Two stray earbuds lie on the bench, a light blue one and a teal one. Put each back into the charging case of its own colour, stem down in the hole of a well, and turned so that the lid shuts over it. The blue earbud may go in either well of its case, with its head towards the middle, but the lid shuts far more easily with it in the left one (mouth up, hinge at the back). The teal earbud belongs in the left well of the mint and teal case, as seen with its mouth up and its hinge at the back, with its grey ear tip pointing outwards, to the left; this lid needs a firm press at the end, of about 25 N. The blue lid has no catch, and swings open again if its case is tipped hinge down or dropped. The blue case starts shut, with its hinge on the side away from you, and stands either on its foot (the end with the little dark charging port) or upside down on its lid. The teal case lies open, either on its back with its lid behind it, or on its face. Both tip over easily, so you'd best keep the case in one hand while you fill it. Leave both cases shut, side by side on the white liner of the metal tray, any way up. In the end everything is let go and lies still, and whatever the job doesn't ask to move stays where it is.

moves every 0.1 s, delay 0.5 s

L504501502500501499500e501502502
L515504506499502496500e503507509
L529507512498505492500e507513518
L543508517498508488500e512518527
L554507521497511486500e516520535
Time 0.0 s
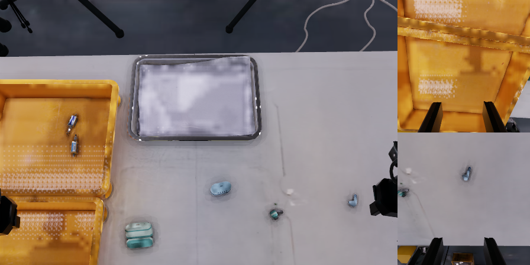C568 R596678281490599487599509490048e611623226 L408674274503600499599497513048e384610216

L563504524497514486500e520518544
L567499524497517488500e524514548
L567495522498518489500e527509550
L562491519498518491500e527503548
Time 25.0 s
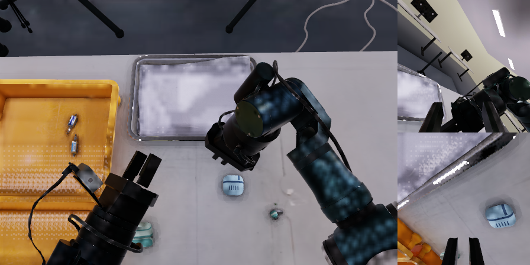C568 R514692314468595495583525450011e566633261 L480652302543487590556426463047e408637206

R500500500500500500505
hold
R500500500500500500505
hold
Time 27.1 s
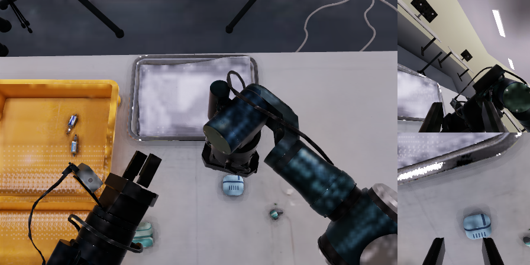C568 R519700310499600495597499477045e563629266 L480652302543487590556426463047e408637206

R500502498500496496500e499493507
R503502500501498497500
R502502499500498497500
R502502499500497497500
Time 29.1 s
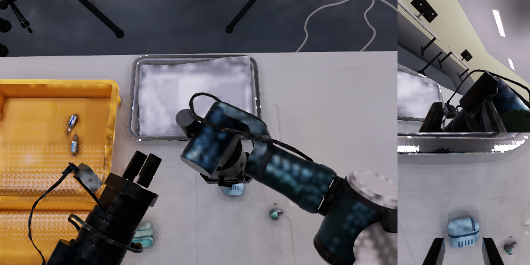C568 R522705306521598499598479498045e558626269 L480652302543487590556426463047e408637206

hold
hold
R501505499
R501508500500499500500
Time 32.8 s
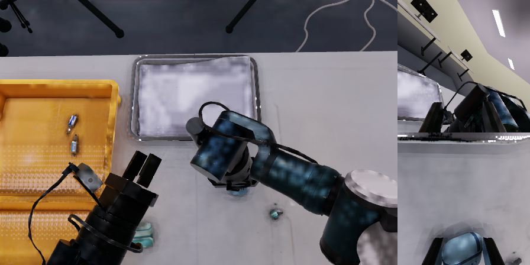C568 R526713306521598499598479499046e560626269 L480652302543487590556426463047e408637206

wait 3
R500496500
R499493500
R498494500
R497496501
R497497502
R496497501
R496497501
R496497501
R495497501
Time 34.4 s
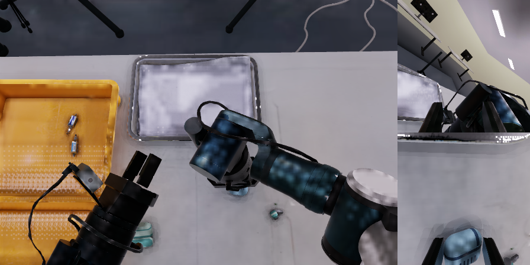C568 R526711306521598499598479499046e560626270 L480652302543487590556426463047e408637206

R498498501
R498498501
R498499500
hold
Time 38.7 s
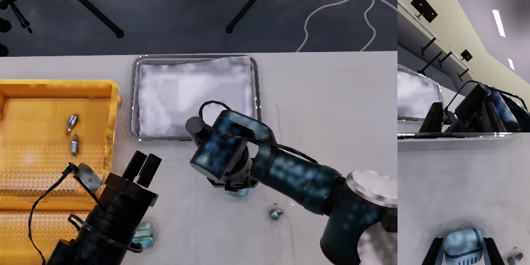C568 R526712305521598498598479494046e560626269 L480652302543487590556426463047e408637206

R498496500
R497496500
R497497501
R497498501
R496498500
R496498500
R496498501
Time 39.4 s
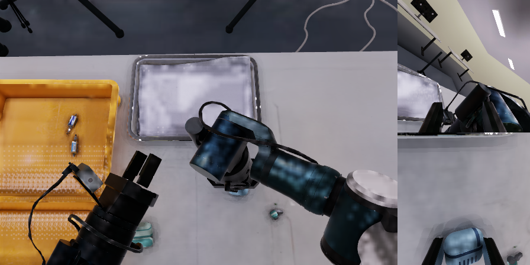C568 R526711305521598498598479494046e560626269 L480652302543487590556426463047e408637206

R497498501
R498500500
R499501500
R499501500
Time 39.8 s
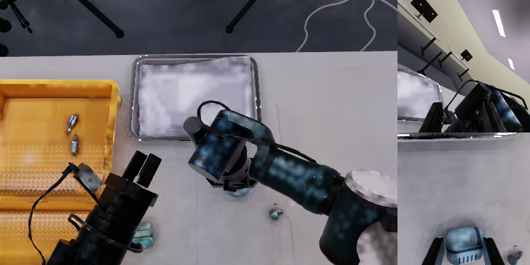C568 R525711305521598498598479495046e559626269 L480652302543487590556426463047e408637206

R499502500
R498502500
R498502500
R498502500
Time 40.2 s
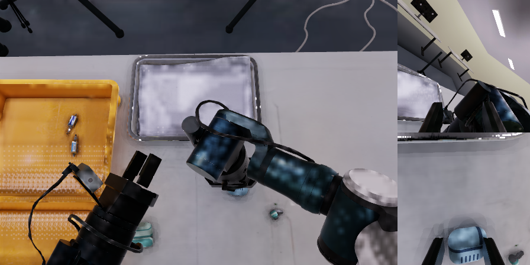C568 R525711306521598498598479494046e558626269 L480652302543487590556426463047e408637206

R499502500
R499501500
R499501500
R498502500
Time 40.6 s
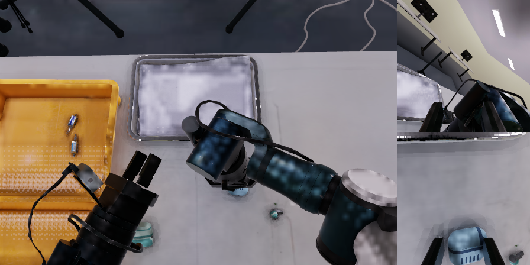C568 R525711306521598498598479494046e558626269 L480652302543487590556426463047e408637206

R498502500
R499502500
R499501500
R499501500
R498502500
R498502500
R499502500
R499501500
R499501500
R499502500
R500502499
R501502499
R502502499
R503502499
R503502499
hold
R500501500
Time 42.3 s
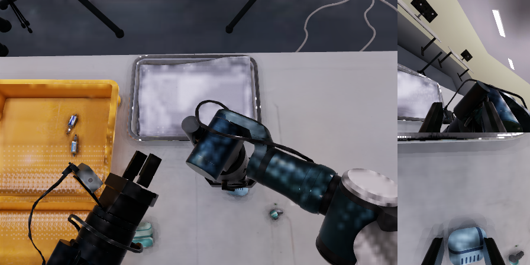C568 R525711306521598498598479494046e558626269 L480652302543487590556426463047e408637206

R501500500
R502500500
R502500500
hold
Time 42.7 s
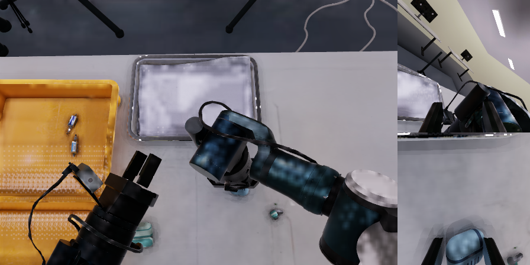C568 R526712305521598498598479494046e560626269 L480652302543487590556426463047e408637206

hold
hold
hold
hold
R500501500
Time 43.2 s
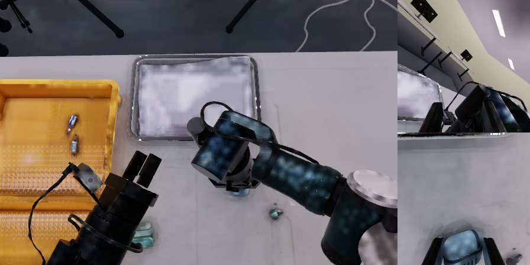C568 R527712305521598498598479494046e560626269 L480652302543487590556426463047e408637206

R501501500
R501501500
R502501500
R502501500
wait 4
R500500499501501507500
R500499500502501514500
R502498500501500516500
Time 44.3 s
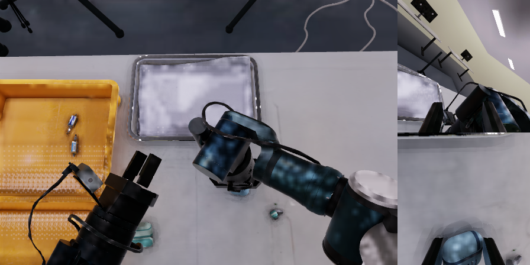C568 R527713305521598498598479494046e563627268 L480652302543487590556426463047e408637206

R502499500501500516500
R501501500501501510500
R501502500
R500502499
R500502499
hold
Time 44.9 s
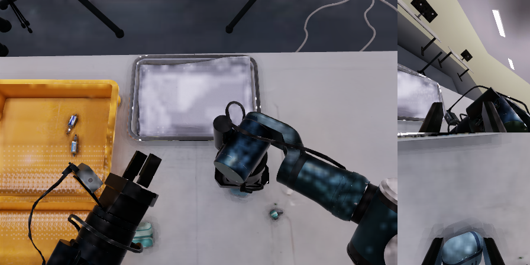C568 R528712305498600500600502494046e572627266 L480652302543487590556426463047e408637206

hold
hold
hold
hold
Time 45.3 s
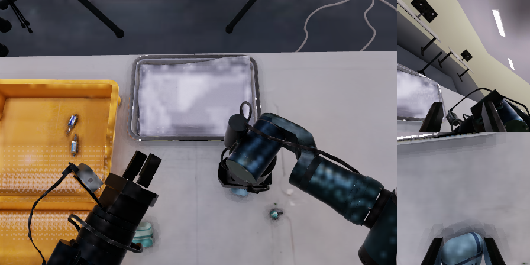C568 R528713305496600500600504494047e575628265 L480652302543487590556426463047e408637206

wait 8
R500502499
R500503499
R500504499
R500505499
R499503499
hold
hold
hold
R499501500
R499502500
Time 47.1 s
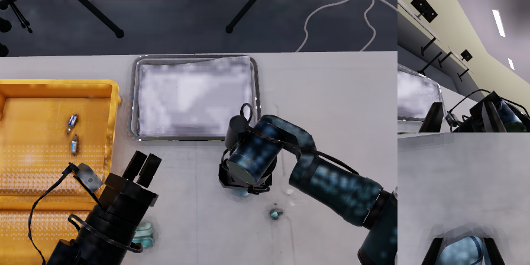C568 R528714305496600500600504494046e575628264 L480652302543487590556426463047e408637206

R499503501
R500503500
hold
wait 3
R500501500500500499460
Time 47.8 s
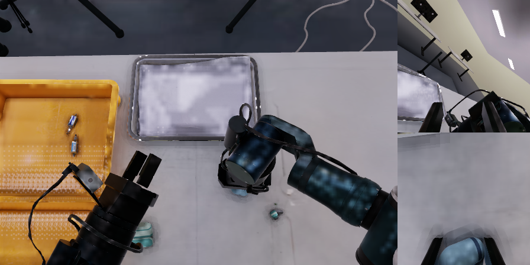C568 R528714305496600500600504494047e574628264 L480652302543487590556426463047e408637206

R500501500500500499460
R500501500500500500460
hold
hold
hold
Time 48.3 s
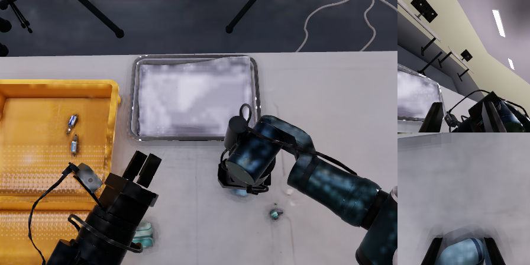C568 R527715305496600500600504494047e574628264 L480652302543487590556426463047e408637206

hold
hold
hold
R500499499
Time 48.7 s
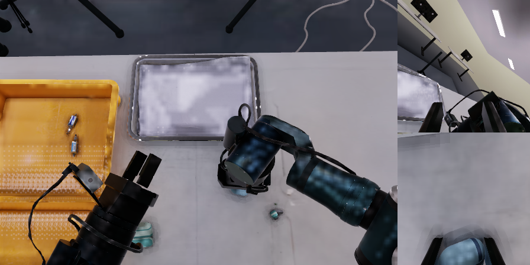C568 R527715305497600500600503494047e574628264 L480652302543487590556426463047e408637206

R500497499
R500497500
R501498501
R501498501
R501498501
R500498501
R500498501
hold
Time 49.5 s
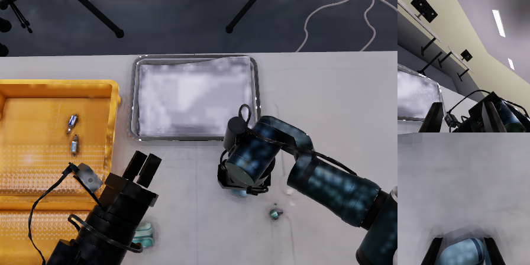C568 R528714305497600500600503494047e574628264 L480652302543487590556426463047e408637206

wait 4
R500494500
R500488500
R500485501
R500485501
R500492501
R499498500
hold
hold
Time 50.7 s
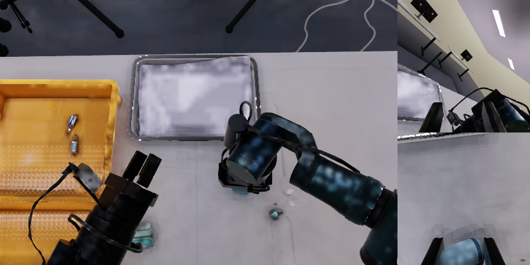C568 R528709305497600500600503494047e576627265 L480652302543487590556426463047e408637206

hold
hold
R493497499499503504490e501501499
R475485499498511514490e506502496
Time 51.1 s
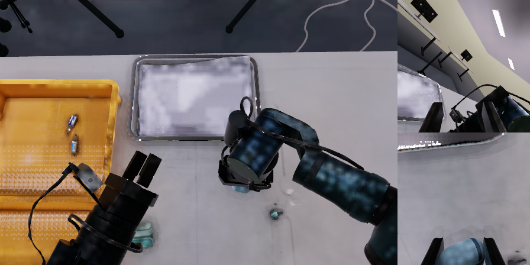C568 R528708305496600500600504494047e577626265 L480652302543487590556426463047e408637206

R455466502497521526490e511503492
R446446508495527535490e516503488
R448427514493530539490e518503486
R460415518492529539490e519503485
R474414518493525536490e518502485
R488428515494519528490e514502487
R496454509496511517490e508501492
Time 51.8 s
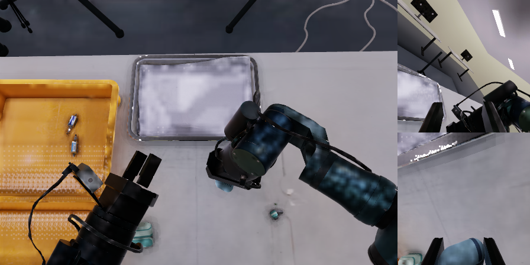C568 R508690306456590500583540461047e582627262 L480652302543487590556426463047e408637206

R500481504499504506490e504500497
R501497501
hold
hold
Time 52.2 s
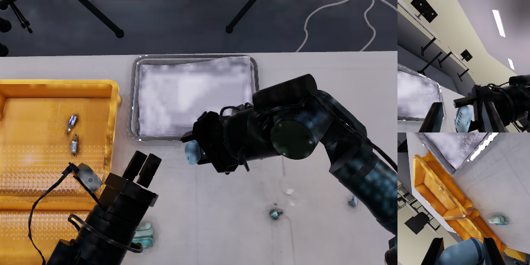C568 R498661312424564510543562435047e587628258 L480652302543487590556426463047e408637206

hold
L500498500499500497500e499500501
L500495502496500490500e500500503
L502490504491500480500e501501505
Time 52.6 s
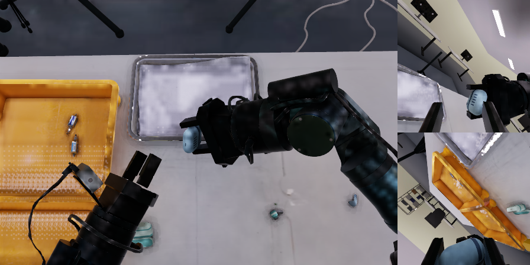C568 R497656312421560512538563432047e589628256 L480652302543487590556426463047e408637207

L503487506487500472500e501502507
L504486506484501465500e502502508
L505487505481501460500e502502509
L507489504478501457500e502502510
L509491503476502456500e502502511
L511494501476502456500e503502511
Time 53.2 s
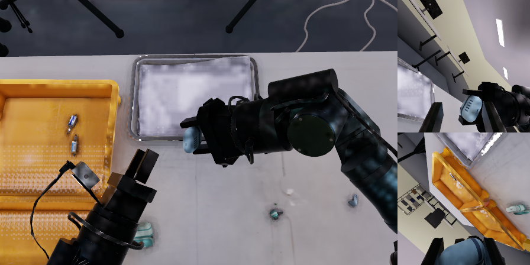C568 R497656312421560512538563432047e589628256 L480649304539487591533409473047e408637208

L513497499476501458500e503502510
L515500496476502462500e503502510
L516500494479502466500e502501509
L514500494482501473500e502501507
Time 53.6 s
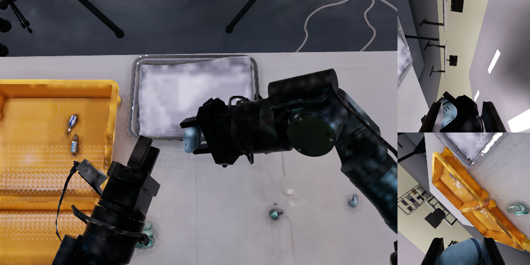C568 R497656312421560512538563432047e589628256 L483645306534493594470405504047e408638212

L511501494486501481500e502501505
L507499496492501489500e501500503
L503500498497500496500e500500502
hold
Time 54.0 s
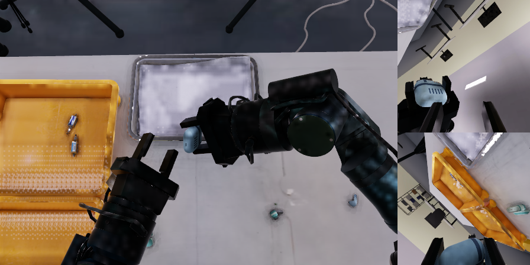C568 R497656312421560512538563432047e589628256 L488645305535505594424444532047e409639216

hold
hold
hold
L504504500494501490500e504503494
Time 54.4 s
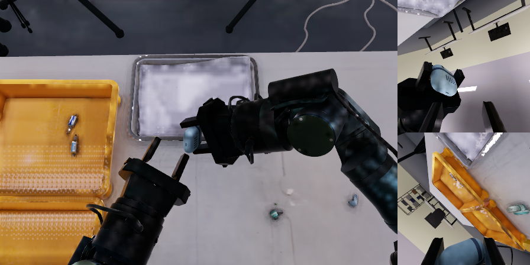C568 R497656312421560512538564432047e589628256 L491646303537511592415463538047e409639217

L511512500480501469500e514508479
L511515501471500454500e523511467
L505509502478498461500e520508471
L498504502491497483500e509503486
L499502501498499497500
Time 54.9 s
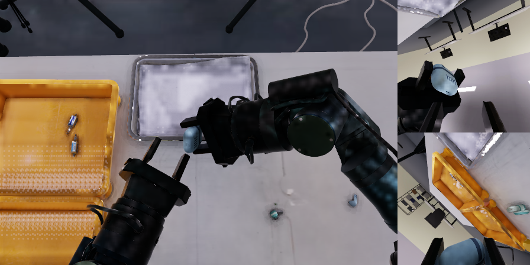C568 R497656312421560512538564432047e589628256 L493647303540513591412479542047e412640214

L500500500
hold
hold
hold
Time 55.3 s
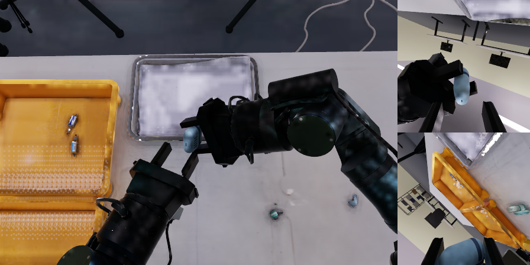C568 R497656312421560512538564432047e589628256 L495650303545516588413527540047e417642208

L502501503500500501488
L504501505500500501488
L505501506500500501493
L505501505
L504501505
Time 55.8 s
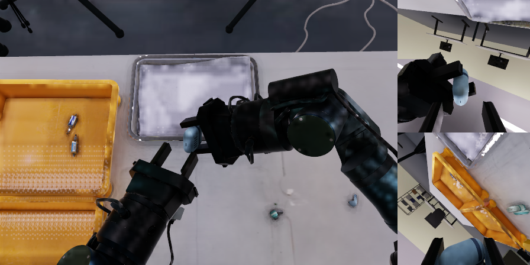C568 R497656312421560512538564432047e589628256 L495650303545516588412527540047e417643208

L504502504500500501500
L503501503
L502501503
L502501504
